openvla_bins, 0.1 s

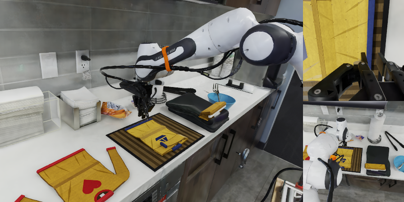R -46 69 1005, -10 91 40, -70 -35 62, 22. Camera 538, 11 -91 -41

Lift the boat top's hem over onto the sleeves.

125 132 130 128 126 127 64
